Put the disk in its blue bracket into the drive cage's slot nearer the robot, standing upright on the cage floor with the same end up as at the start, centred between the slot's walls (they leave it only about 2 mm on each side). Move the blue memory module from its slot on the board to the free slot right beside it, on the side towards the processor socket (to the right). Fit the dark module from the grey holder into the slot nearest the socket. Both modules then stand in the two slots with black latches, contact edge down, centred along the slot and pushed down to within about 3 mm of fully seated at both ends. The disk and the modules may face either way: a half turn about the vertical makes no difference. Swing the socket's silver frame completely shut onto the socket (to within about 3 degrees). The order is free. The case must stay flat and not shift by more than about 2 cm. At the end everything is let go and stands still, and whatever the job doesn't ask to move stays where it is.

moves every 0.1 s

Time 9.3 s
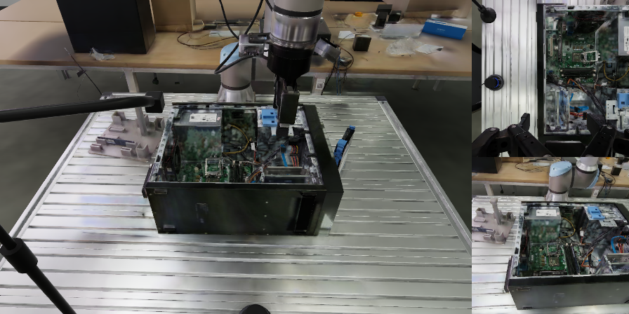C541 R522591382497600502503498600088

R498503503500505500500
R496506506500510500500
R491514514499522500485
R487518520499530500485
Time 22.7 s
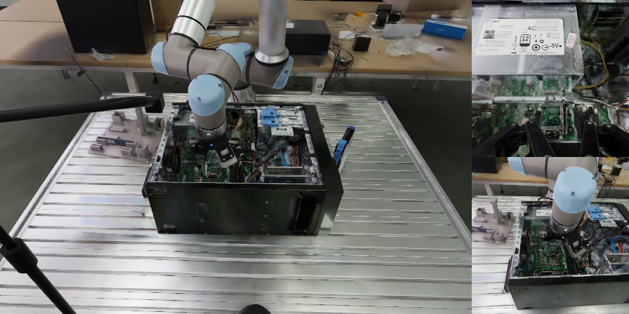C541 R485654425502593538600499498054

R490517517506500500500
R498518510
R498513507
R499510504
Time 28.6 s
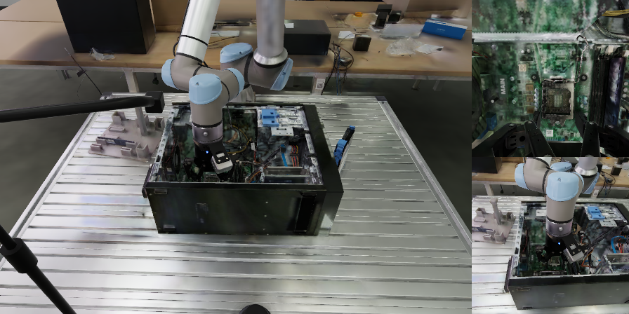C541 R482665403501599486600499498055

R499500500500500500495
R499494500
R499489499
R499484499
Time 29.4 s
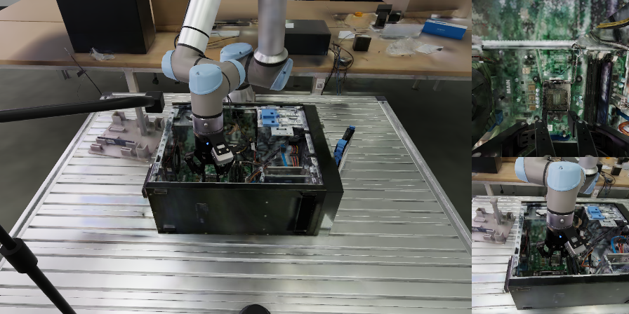C541 R483659405500599486600499498035

R498499503500500500495
hold
hold
hold
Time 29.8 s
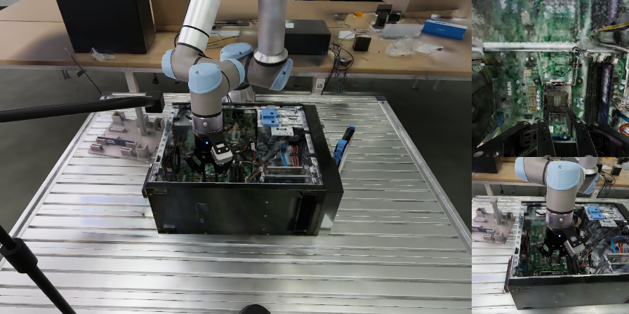C541 R482659406500599486600499498030

R499502499
R500505499
R500507500
R500507500
R500506500
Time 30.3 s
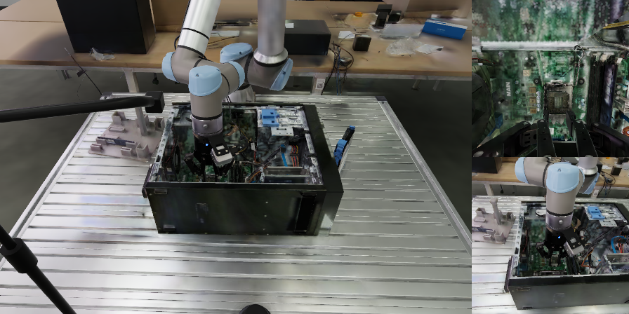C541 R482661406500599486600499498030

R500506500
R500505501
R500505500
R500503500
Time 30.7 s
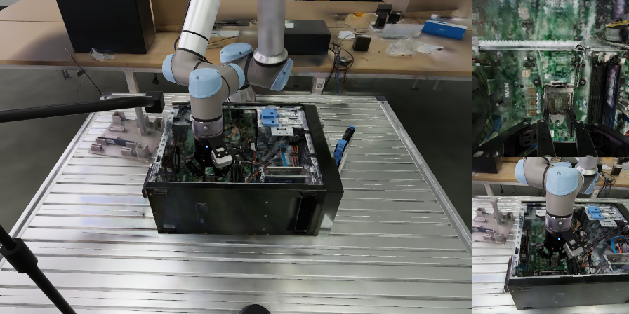C541 R482663406500599486600499498030

R501503500
hold
hold
hold
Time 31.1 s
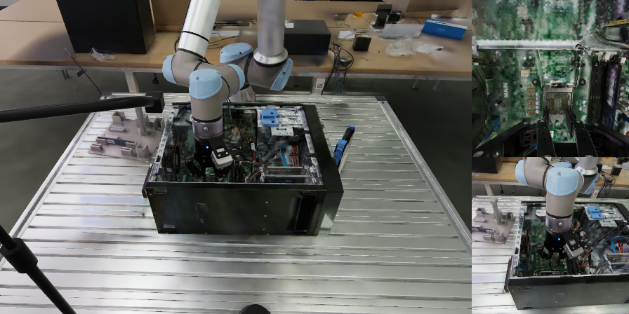C541 R482663406500599486600499498030

hold
R499494503502500500500
R499488505504500500500
R499469510508500500500
R500456513511500500500
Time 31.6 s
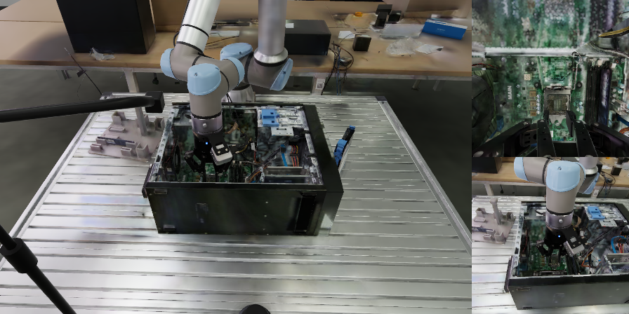C541 R482660408501600490600499498030

R500438512509500500500
R499433508506500501500
R499427503502500501495
R498428501501500501495
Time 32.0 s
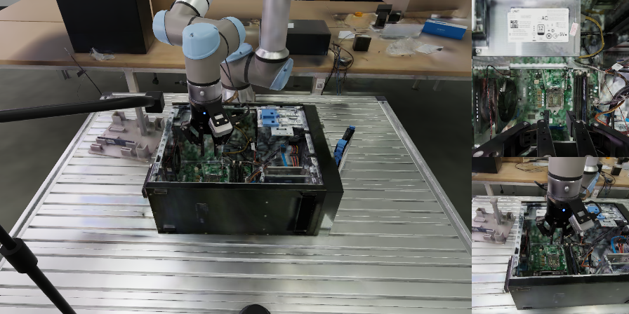C541 R482633411501600500600499498027

R488430506500500500493
R477433512
R455453525500483500500
R443472532500466500500
